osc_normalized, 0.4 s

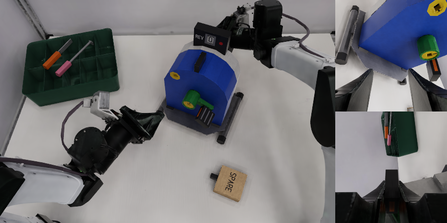R 529 -33 173, 39 89 -26, -10 -24 -97, 16. L 312 89 132, 86 -50 -8, -29 -62 73, 49. Camera -3 6 703, 50 7 -86, 4 -100 -5

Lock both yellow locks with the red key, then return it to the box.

[0.000, 0.000, 0.000, 0.000, 0.000, 0.000, 0.92, 0.108, 0.211, -0.108, 0.407, -0.159, -0.106, -0.13]
